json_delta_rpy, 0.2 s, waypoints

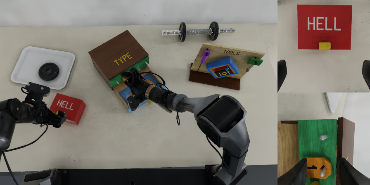R 380 33 101, 62 68 -39, 33 23 92, 42. L 219 303 156, 25 -8 -97, -30 -95 0, 104. Camera -1 -4 865, 38 -2 -92, -3 -100 1

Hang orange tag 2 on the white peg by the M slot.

{"right": {"position": {"x": -9.5, "y": -9.6, "z": 4.9}, "grip": 0.41}, "left": {"grip": 1.00}}
